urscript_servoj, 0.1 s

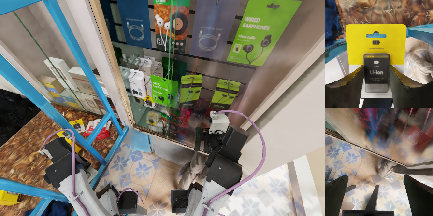R joints -34 46 74 -67 -28 -20, 190 -242 303, 83 2 -56, 1 -100 -1, 87. L joints 42 47 65 -78 -13 -13, 87 319 215, 20 49 -85, 86 -50 -8, 39. Camera -82 -61 866, 62 1 -78, -1 -100 -3
servoj([-0.5884, 0.7961, 1.2869, -1.1721, -0.4955, -0.3536]) # right
rq_move(0) # right
servoj([0.7252, 0.8218, 1.1305, -1.3631, -0.2332, -0.2338]) # left
rq_move(142) # left

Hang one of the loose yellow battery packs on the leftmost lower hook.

servoj([0.5708, 0.6932, 1.1140, -1.4278, -0.2301, -0.2984]) # left
rq_move(255) # left
